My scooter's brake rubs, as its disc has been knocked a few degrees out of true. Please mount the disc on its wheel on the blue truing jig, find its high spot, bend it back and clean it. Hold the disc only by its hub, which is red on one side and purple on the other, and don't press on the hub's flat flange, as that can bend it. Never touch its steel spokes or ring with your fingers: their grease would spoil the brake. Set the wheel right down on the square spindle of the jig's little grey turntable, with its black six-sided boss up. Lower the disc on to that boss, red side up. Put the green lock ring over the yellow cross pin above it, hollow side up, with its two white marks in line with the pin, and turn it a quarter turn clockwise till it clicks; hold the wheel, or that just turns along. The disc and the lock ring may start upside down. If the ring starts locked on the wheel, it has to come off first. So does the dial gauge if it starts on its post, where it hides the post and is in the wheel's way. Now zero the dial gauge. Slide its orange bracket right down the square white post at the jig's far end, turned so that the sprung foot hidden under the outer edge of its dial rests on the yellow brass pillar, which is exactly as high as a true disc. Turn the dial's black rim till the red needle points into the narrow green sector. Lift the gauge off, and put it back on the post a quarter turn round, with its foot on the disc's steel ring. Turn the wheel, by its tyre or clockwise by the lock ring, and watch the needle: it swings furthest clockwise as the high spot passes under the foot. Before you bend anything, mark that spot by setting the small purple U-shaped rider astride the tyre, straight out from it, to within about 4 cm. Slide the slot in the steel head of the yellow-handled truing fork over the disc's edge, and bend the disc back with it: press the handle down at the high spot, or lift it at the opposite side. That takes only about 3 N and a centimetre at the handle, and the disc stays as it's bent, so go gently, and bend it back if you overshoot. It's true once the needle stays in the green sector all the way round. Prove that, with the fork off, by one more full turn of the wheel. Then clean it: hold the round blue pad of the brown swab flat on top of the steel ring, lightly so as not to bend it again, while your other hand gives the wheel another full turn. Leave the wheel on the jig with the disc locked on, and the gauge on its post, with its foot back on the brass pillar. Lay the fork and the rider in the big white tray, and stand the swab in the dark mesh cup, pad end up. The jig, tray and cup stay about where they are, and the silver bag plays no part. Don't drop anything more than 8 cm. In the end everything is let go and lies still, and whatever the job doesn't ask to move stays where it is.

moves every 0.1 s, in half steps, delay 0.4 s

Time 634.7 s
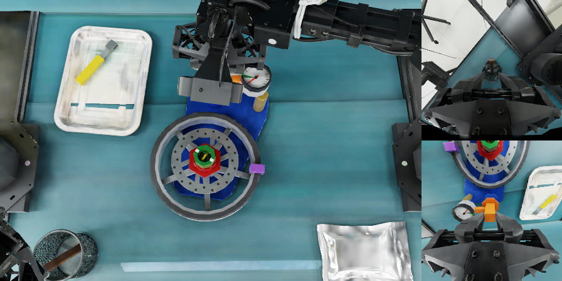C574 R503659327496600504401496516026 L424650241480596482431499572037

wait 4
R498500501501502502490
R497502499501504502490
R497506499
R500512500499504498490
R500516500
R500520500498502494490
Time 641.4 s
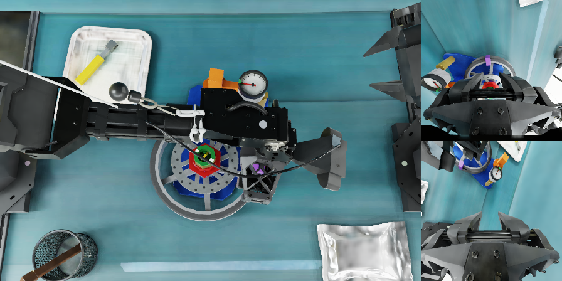C574 R562638315454585526473459587044 L520669284496600498485497401043

L504486505
L507482506502500495500
L507480506501500493500
L505482502502500495500
L503482503
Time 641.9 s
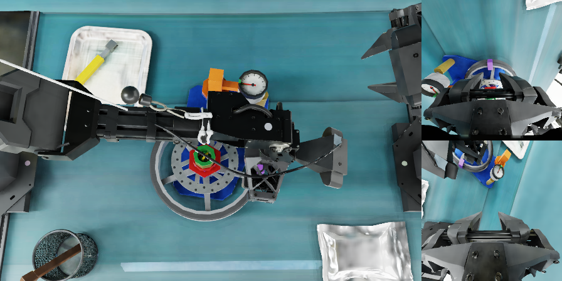C574 R562640315456586525473461588044 L521672285496600498487498401043

L503482503
L502482499
L503486501
L502488499
L500494500
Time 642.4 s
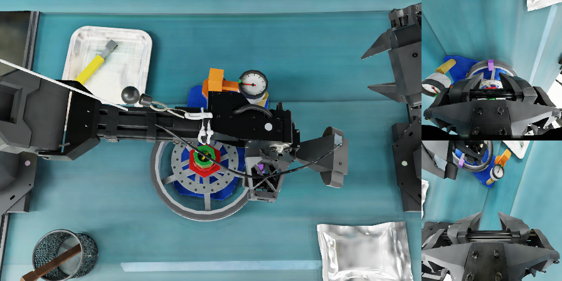C574 R562640315456586525473461588044 L521672286497600499487499401043

hold
hold
hold
hold
L502516499500498500500
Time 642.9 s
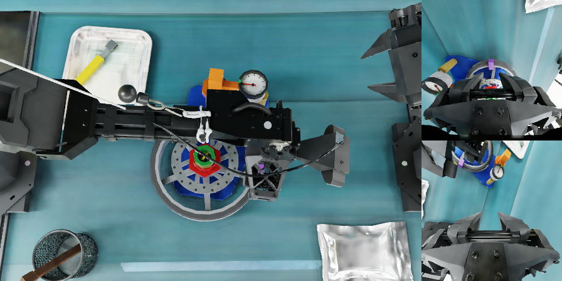C574 R562640315456586525473461588044 L522671286498600499487499401043

L504528500500494500500
L503528501
L498536501
L496542500
L494542502
L494538502
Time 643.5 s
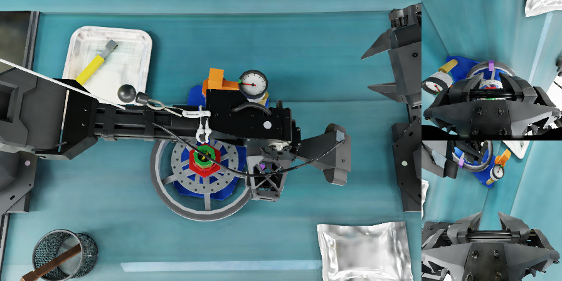C574 R562640315456586525473461588044 L523671286500600499489499401043

L494538500
L494542500
L492546501500500506500
L493548503500500506500
L493542503500500506500
